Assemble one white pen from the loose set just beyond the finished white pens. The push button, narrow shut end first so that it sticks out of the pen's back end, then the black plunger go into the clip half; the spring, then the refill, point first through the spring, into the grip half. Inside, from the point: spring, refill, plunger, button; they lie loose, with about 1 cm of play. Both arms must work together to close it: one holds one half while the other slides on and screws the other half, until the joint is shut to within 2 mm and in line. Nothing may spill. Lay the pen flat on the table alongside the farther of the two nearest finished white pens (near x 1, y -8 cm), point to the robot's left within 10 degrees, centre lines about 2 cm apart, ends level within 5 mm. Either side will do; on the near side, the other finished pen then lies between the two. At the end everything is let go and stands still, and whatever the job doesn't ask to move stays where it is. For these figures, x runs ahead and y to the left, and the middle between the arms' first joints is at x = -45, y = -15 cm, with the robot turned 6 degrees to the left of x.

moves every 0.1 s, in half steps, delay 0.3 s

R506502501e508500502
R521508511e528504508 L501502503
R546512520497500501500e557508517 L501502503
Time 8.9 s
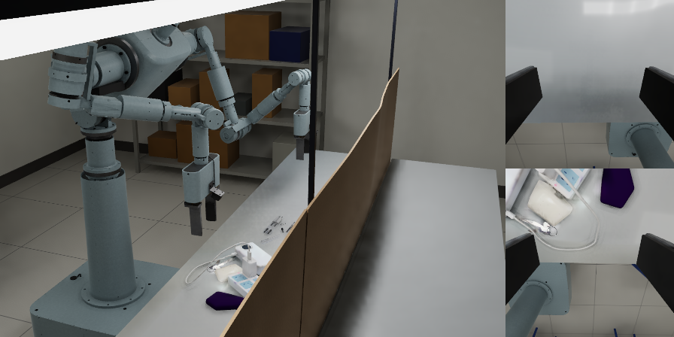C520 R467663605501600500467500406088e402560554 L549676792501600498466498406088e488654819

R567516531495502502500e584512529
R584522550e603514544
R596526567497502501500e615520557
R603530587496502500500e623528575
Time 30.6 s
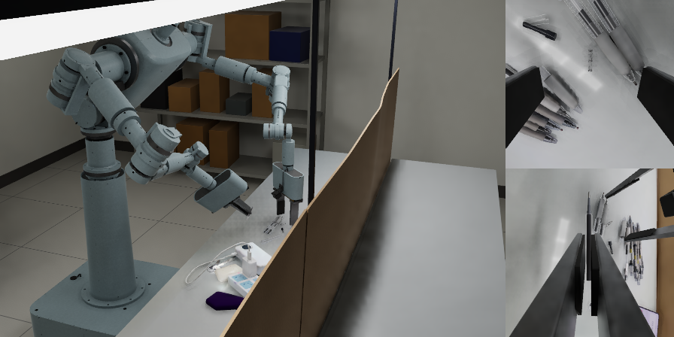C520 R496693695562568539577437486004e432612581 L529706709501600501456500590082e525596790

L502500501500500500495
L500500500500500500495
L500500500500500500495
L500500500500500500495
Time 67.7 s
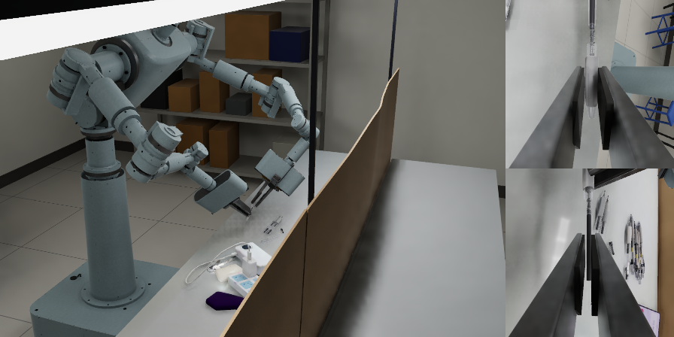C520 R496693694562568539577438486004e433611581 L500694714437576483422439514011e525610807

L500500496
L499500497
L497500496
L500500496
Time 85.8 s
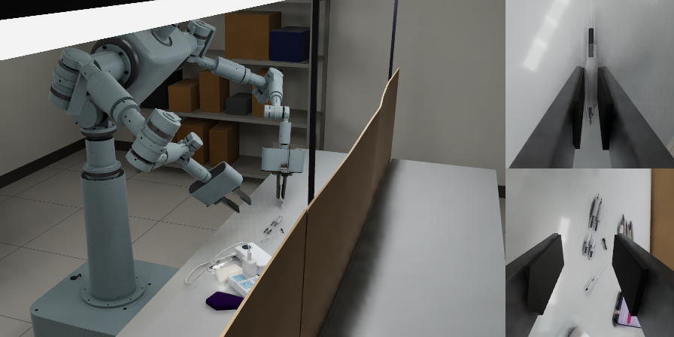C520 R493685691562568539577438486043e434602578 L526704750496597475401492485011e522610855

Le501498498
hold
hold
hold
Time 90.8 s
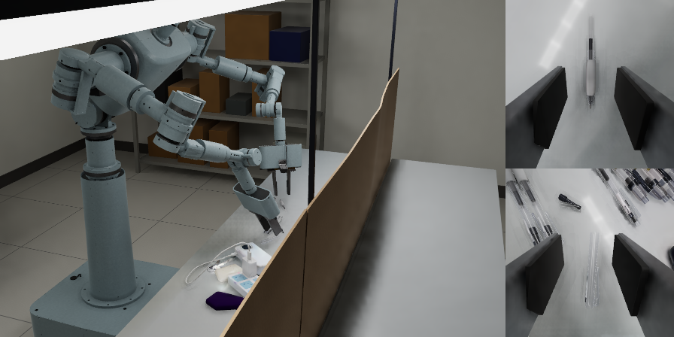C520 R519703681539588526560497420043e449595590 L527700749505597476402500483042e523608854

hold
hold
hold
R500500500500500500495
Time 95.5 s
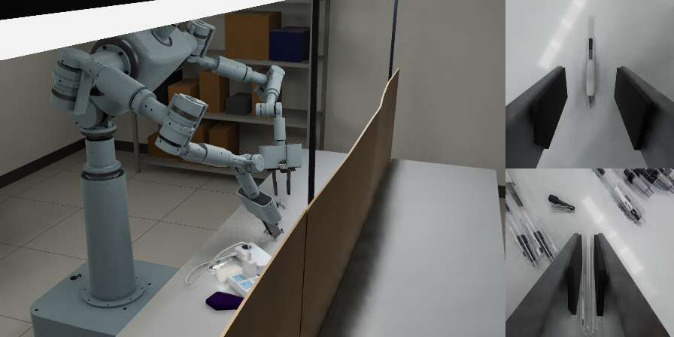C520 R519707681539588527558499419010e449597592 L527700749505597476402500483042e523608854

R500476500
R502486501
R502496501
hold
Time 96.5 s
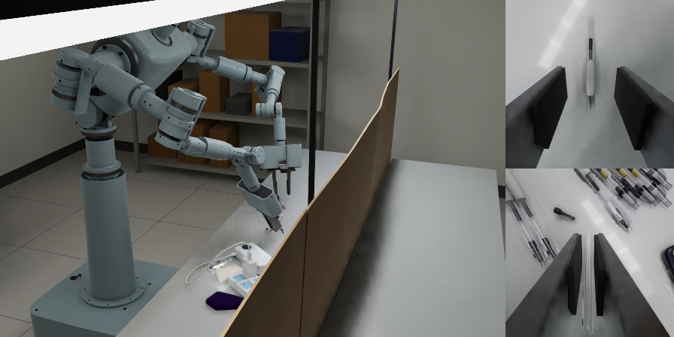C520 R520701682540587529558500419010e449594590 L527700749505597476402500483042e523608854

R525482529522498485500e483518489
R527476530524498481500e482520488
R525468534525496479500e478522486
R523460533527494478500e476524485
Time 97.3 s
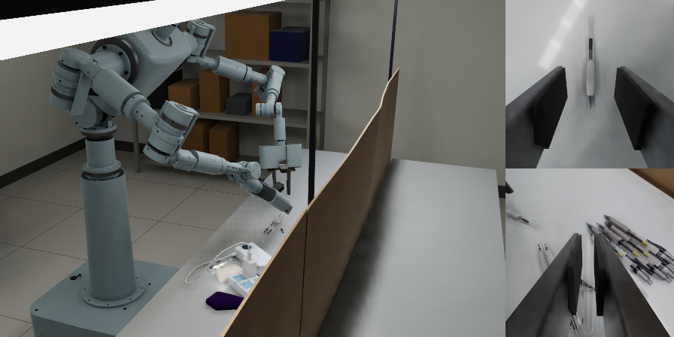C520 R531687696558557558565510425010e442602585 L527700749505597476402500483042e523608854

R490430506533492472500e466526484
R477430501530492473500e466524484
R469428495529492472500e466524484
R458430489529490472500e465524486
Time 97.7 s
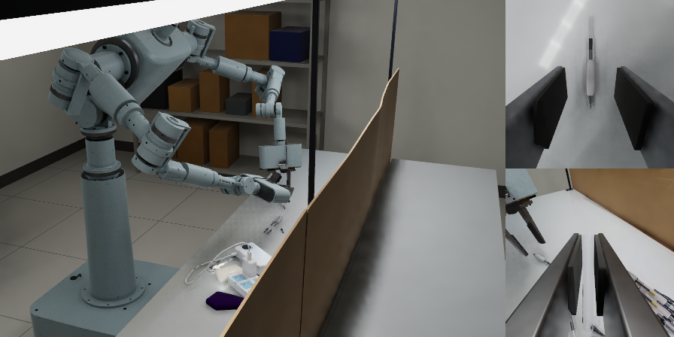C520 R530672700563526573573513433010e435607581 L527700749505597476402500483042e523608854

R449432484529490472500e465522486
R444436477528490474500e466518487
R439442474524490477500e468516487
R437448473521490477500e468514487
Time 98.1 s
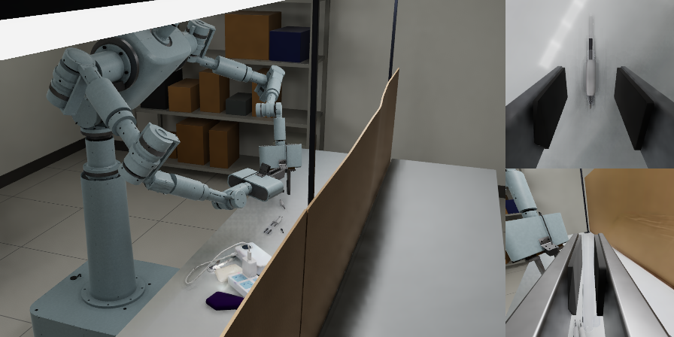C520 R521654698559494580581511442010e427612577 L527700749505597476402500483042e523608854

R436454470520490479500e472514489
R438460471519490481500e475512491
R444466472516492483500e477510492
R451474476514494487500e479508493
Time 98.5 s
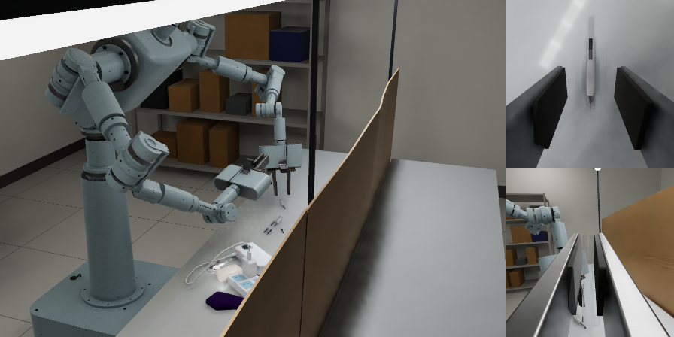C520 R506641692548469582587505450010e421615575 L527700749505597476402500483042e523608854

R460480481510494490500e484506496
R472488485506496492500e488504496
R485492490e493502496
R495498497e496500498
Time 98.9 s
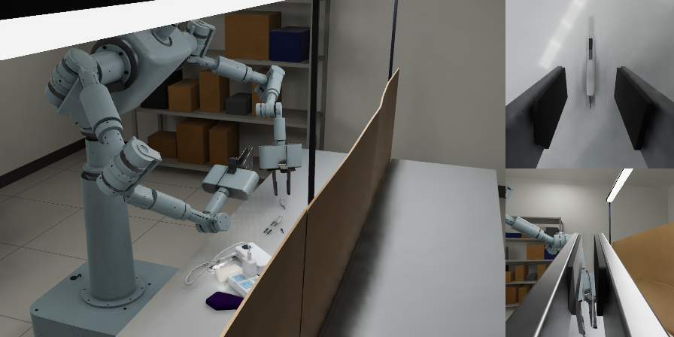C520 R495635687539455580590500456010e417617573 L527700749505597476402500483042e523608854

hold
hold
hold
hold
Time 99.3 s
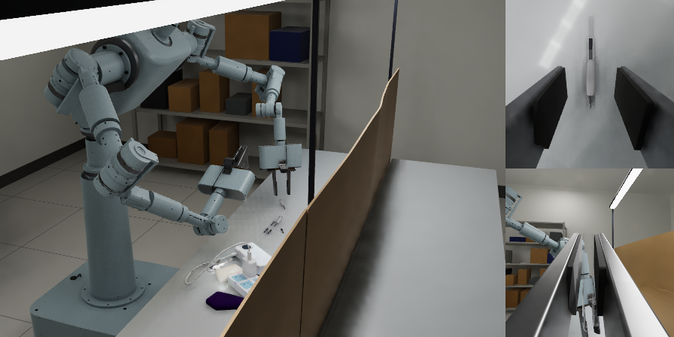C520 R493634686538453580590499456010e415617573 L527700749505597476402500483042e523608854

L504502497501496503500e503500495
L508508489502484508500e505504482
L514512478504468514500e507508465
L516516466505456521500e509510450
L517516452505446528500e510512435
L513512441506436531500e508512425
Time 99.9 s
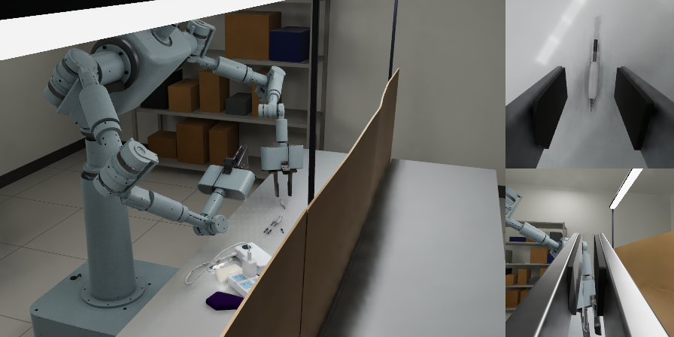C520 R493634686538453580590499456010e415617573 L529702747502598479405495469042e524609849

L506506430509432534500e506512417
L494500422509430539500e503512413
L485494413508430540500e499510413
L478488411510432541500e496508414
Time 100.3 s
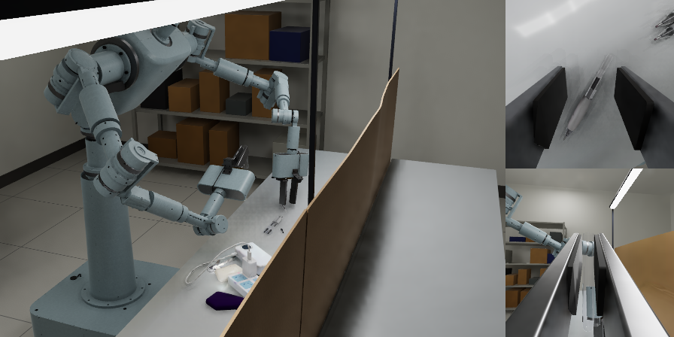C520 R493634686538453580590499456010e415617573 L532705736488598482434479428042e526611835

L476482414510438540500e493504419
L470476420510448537500e491504427
L472478433508456532500e491502441
L478482447506468523500e491500457
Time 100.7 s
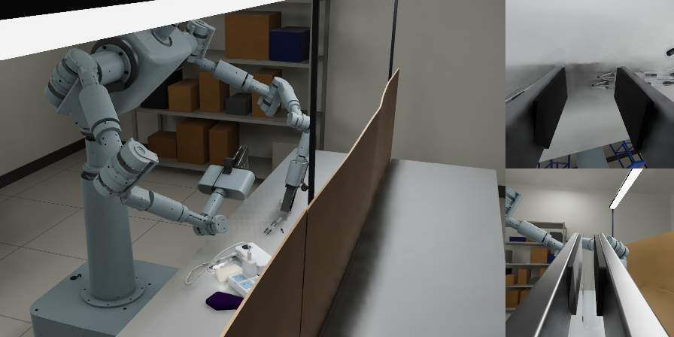C520 R493634686538453580590499456010e415617573 L527703718468592478488473405042e525613818

L487488470504484514500e495500472
L497496489502496505500e498500487
hold
hold
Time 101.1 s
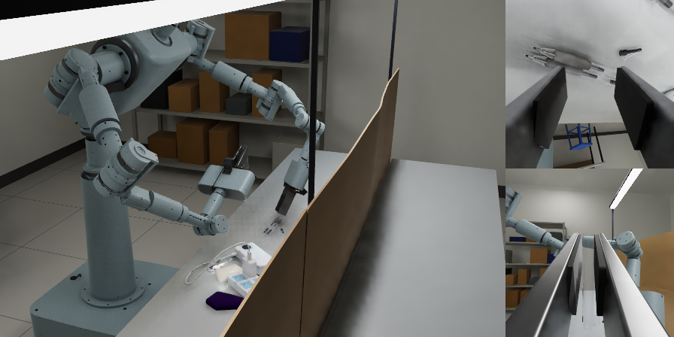C520 R493634686538453580590499456010e415617573 L523699707458587473517478404042e524613808

hold
hold
L499502493502494505500e497502494
L497506476505480516500e491508475
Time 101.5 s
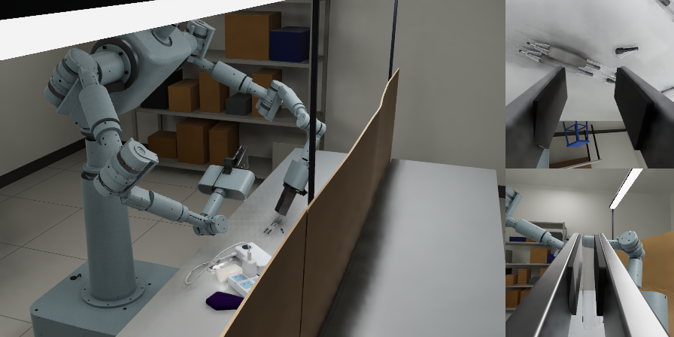C520 R493634686538453580590499456010e415617573 L523699707458586473517479404042e523614805

L495512459507466529500e481512456
L492514448508458536500e474514443
L491512445510456537500e470514441
L489508453507464533500e471512448
L490504468502478522500e481508467
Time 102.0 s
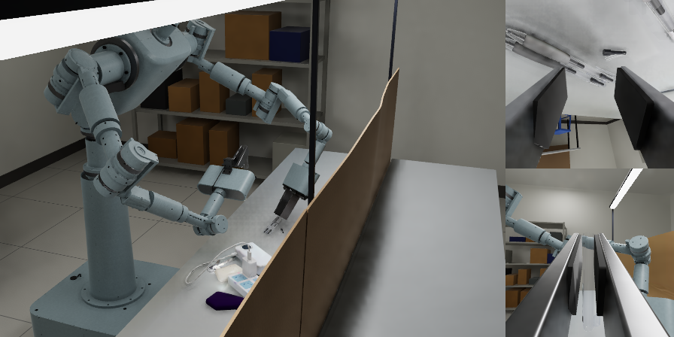C520 R493634686538453580590499456010e415617573 L523701699449579466543489410042e520615798

L496502486501490507500e494502490
hold
hold
hold
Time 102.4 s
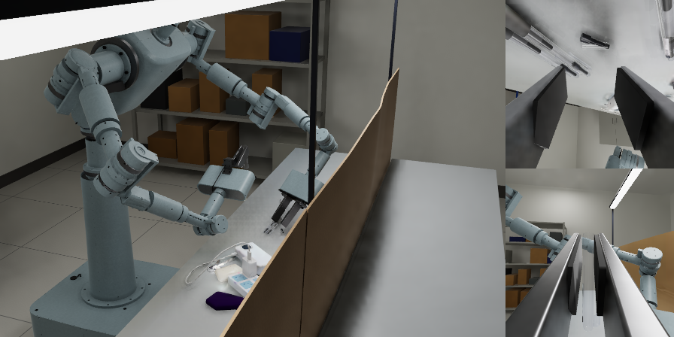C520 R493634686538453580590499456010e415617573 L521701691443571458559500420042e516617790

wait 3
L502504501503502499495
L504506502504502497495
L503506499502502496495
L504506500502502496495
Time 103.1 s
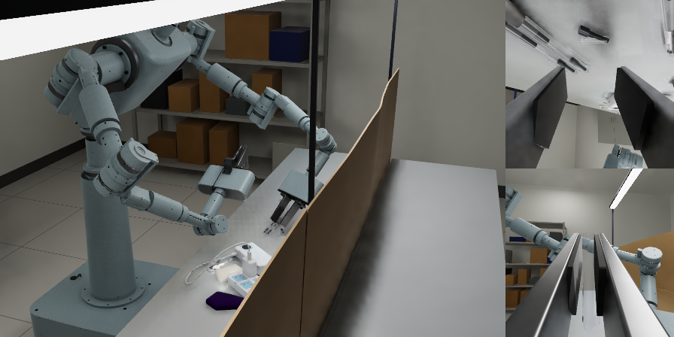C520 R493634686538453580590499456010e415617573 L521702692443571459560501420039e516617790

L503506499502502496495
L503504499
L502504501502502496500
L502504501
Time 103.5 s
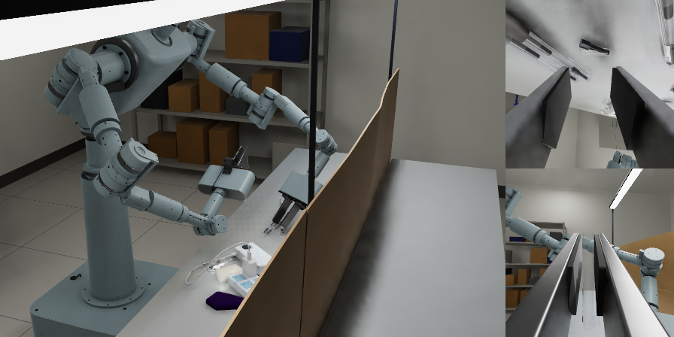C520 R493634686538453580590499456010e415617573 L522704692444573461558501419033e515616788

L503504499
L503504499502502496500
L501504498
L500504500501502498500
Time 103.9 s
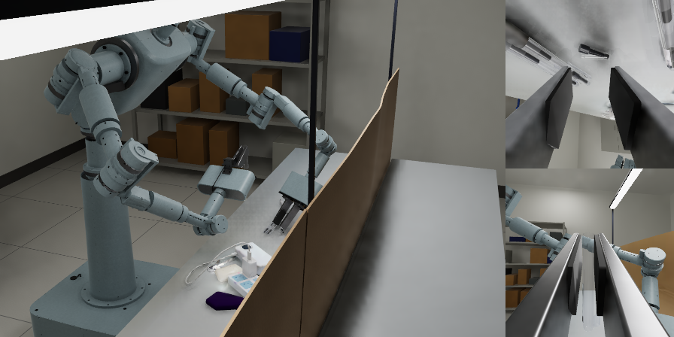C520 R493634686538453580590499456010e415617573 L522705692446575462558500418032e515616787

hold
L501502498503500499500
L503504499504500497500
hold
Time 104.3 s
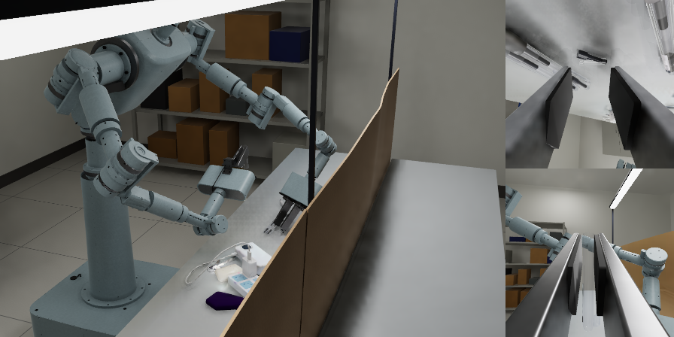C520 R493634686538453580590499456010e415617573 L522705692446576463557500418032e515615786

L500502500501502498500
L500504500
L501502498
hold
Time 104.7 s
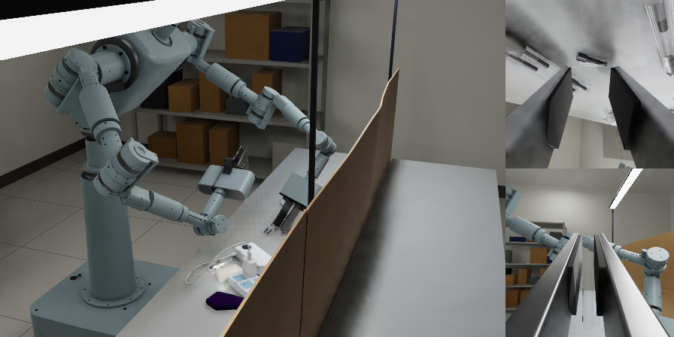C520 R493634686538453580590499456010e415617573 L523706692447577465556501417032e514615784

hold
hold
hold
L500502500
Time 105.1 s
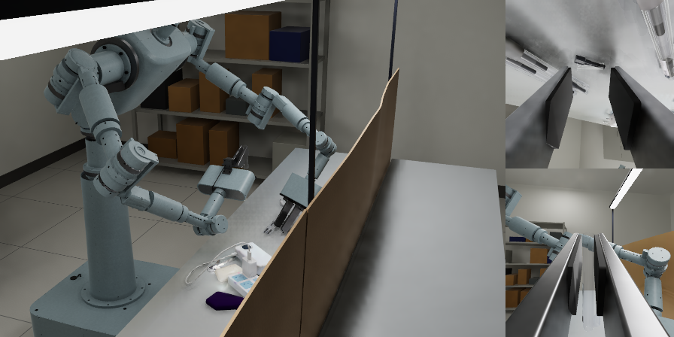C520 R493634686538453580590499456010e415617573 L523706692447578465556501417032e514615783

L498504499
L498504499
L497504501e505502512
L497504501500498500500e506502514
L498504499e504504514
L497504501
L496504498
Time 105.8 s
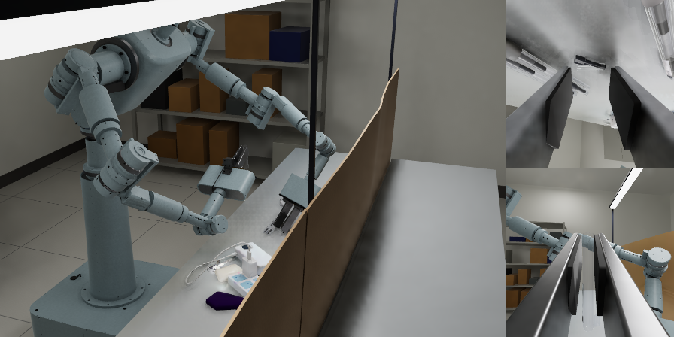C520 R493634686538453580590499456010e415617573 L522707691448578465556500417032e514615783

L498504499500498500500
L498504499e505504512
L495504497
hold
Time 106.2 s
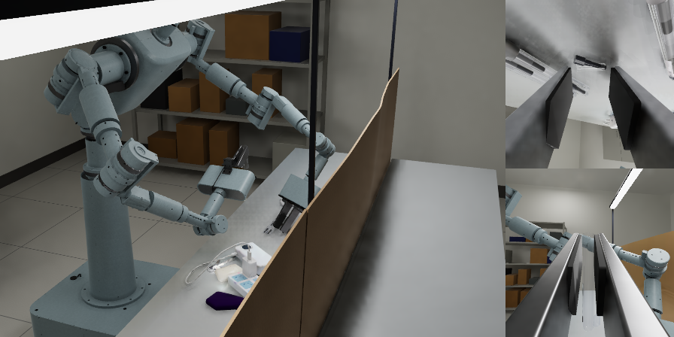C520 R493634686538453580590499456010e415617573 L522707691448578465557500418032e514615784

Le504502509
Le504502509
Le504502509
Le504502509
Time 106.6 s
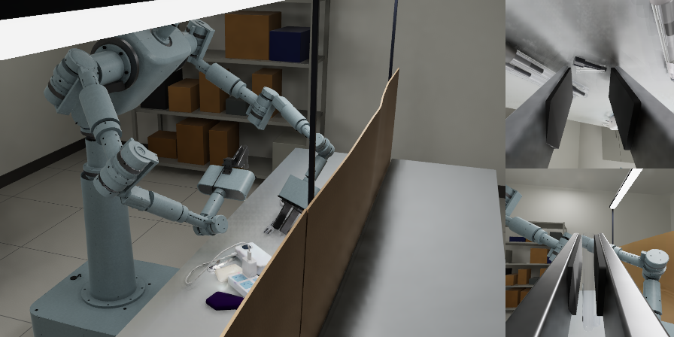C520 R493634686538453580590499456010e415617573 L522708691448578464557500418032e514616784

Le504502509
Le504502509
L500500500500498500495e504502509
L500500500500498500495e504502509
L499500502500500500495
L500500500500500500495
L500500500500500500495
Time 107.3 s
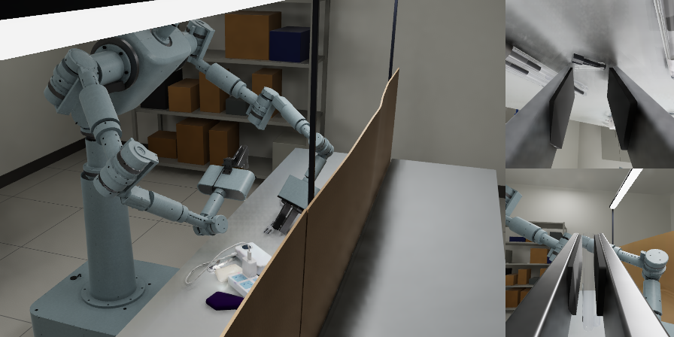C520 R493634686538453580590499456010e415617573 L521708691448578464557500418028e514616785

L500500500500500500495
L500500500500500500495
L500500500500500500495
L500500500500500500495
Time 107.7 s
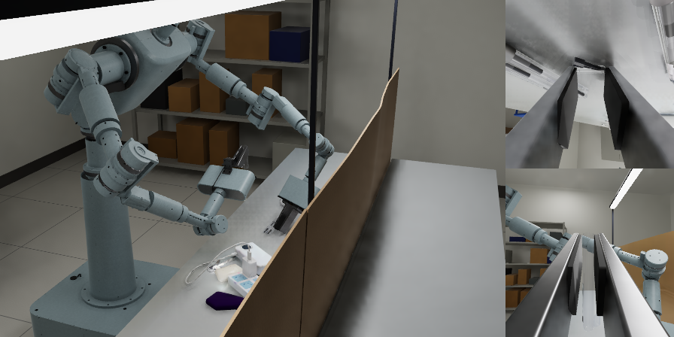C520 R493634686538453580590499456009e415617573 L522708691448578464557500418021e514616785

L500500500500500500495
L500500500500500500495
L500500500500500500495
L500500500500500500508
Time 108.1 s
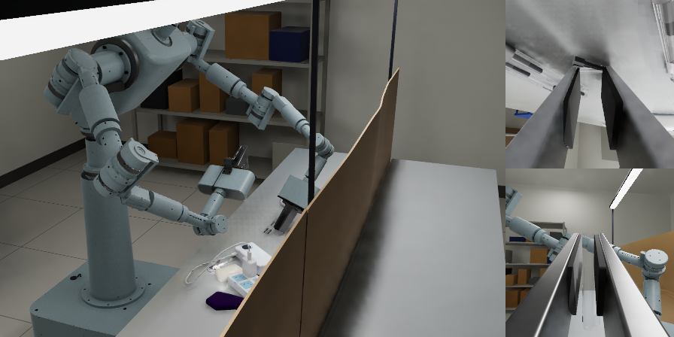C520 R493634686538453580590499456009e415617573 L522708691448578464557500418018e514616785

hold
hold
hold
L501498498503500495500
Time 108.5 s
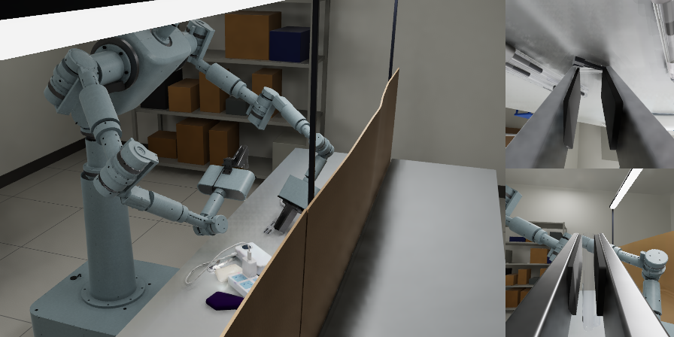C520 R493634686538453580590499456009e415617573 L522708691448578464557500418018e514615785

L501496498507500490500
L497496494512504482500
L495496488516506475500
L495496488515508476500
L498496487514510478500
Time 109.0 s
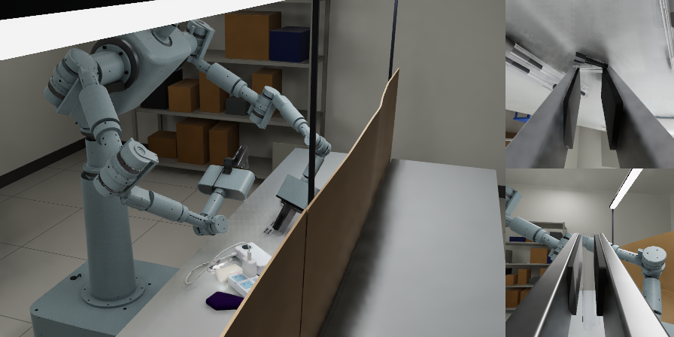C520 R493634686538453580590499456009e415617573 L521708690455584469557501418018e515614785

L498496487511508483500
L499498486509512482500
L499500488510514481500
L499500488509512484500
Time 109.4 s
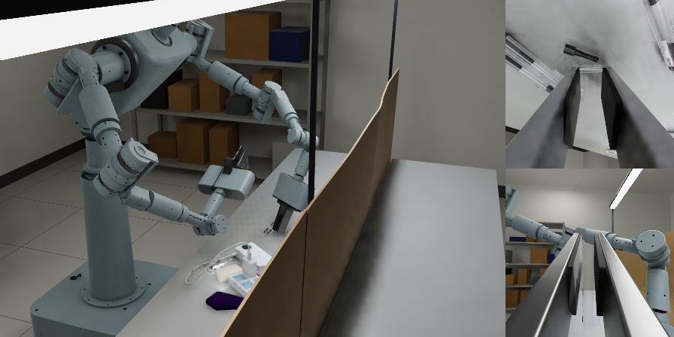C520 R493634686538453580590499456009e415617573 L520707688467592480552501415018e516608780

L498500490508512486500
L498500490505512487500
L498500490504512488500
L498500492506510489500
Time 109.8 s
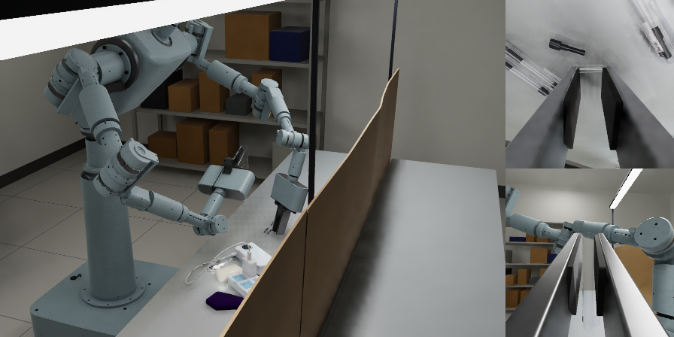C520 R493634686538453580590499456009e415617573 L521708686478597490544501410018e513605773

L498500492505508491500
L498500495502510492500
L498500495502510492500
L500500496503508495500
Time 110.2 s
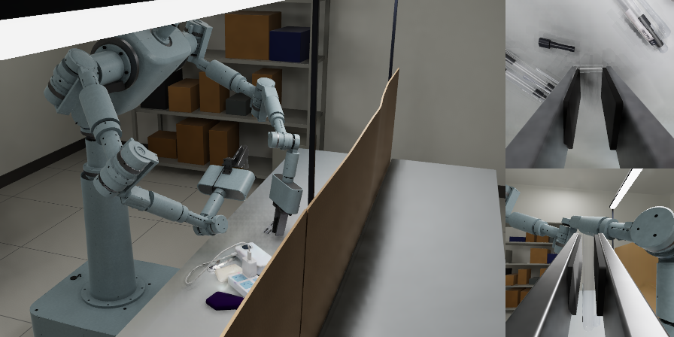C520 R493634686538453580590499456009e415617573 L520708684485599495537501407018e510603768

L498502495501508494500
L498502495501508494500
L498500495503508495500
L500500496503506495500
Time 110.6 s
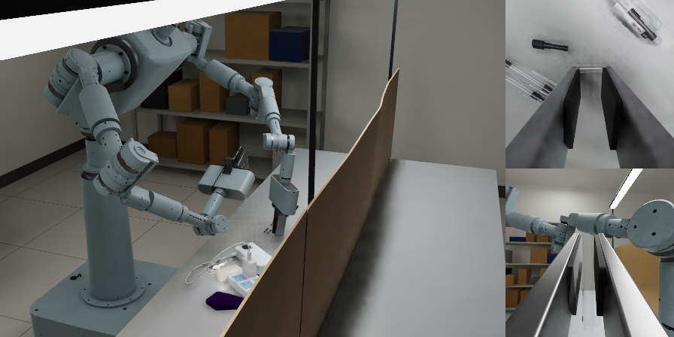C520 R493634686538453580590499456009e415617573 L520708683490599497531500405018e508603766

L500500496500508496500
L498500495500510496500
L500502496502508496500
L498502495500508496500
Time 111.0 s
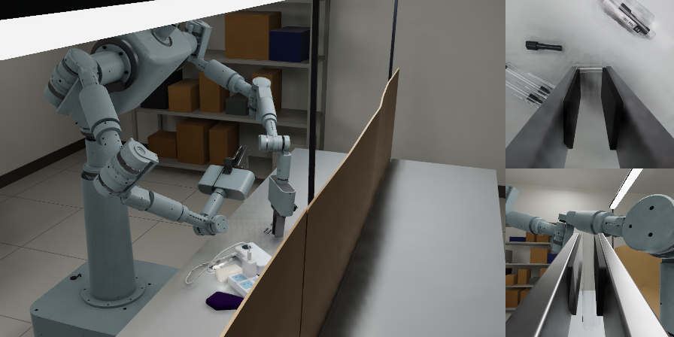C520 R493634686538453580590499456009e415617573 L520708682494600499525500403018e506602764

L498500495500510496500
L499500497502508496500
hold
hold
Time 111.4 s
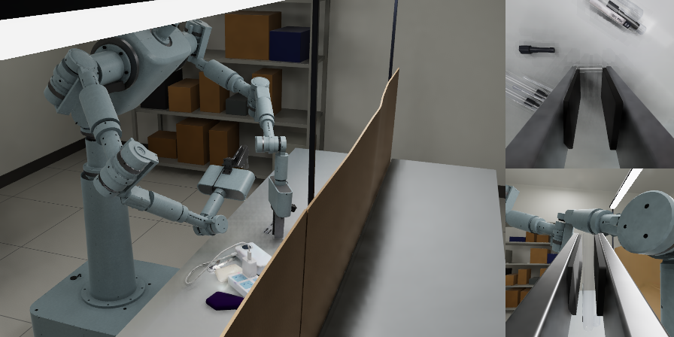C520 R493634686538453580590499456009e415617573 L520709681497600500518500402018e505602762

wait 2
L498504499
L496510500
L497508501
L500504500
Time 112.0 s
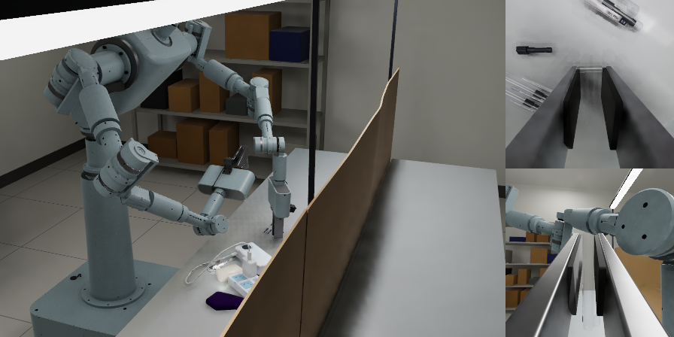C520 R493634686538453580590499456009e415617573 L520709681498600500517501401018e505602762

L500502500500500500514
L498502499500500500508
hold
hold
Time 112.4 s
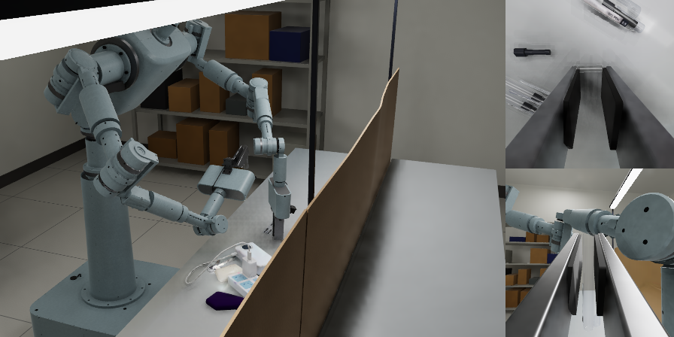C520 R493634686538453580590499456009e415617573 L520710681498600500517501401028e504602761

hold
hold
hold
L502500501500500500509
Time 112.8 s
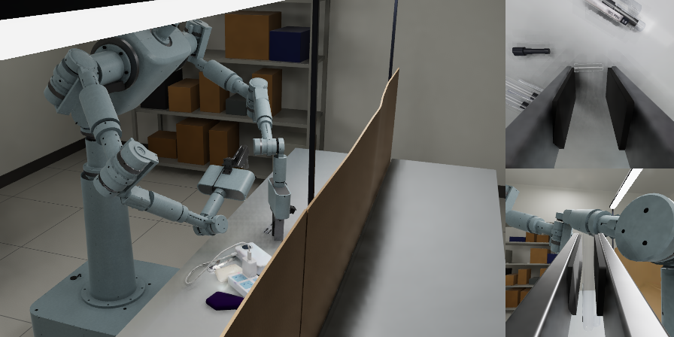C520 R493634686538453580590499456009e415617573 L520710681498600500517501401026e504602761

L500500500500500500509
hold
hold
hold
hold
